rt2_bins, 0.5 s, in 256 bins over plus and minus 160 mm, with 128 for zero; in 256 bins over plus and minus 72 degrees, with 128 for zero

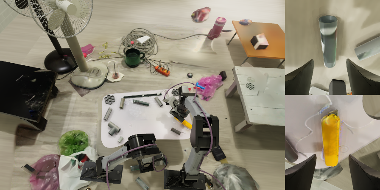R 356 -224 50, 10 1 -99, 83 -56 8, 57. L 79 16 -182, 2 -8 -100, -96 -28 0, 57. Camera -110 21 985, 55 3 -84, 9 -100 2

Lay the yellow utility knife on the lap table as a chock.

0 128 128 114 128 133 128 90 128 128 128 128 128 128 91
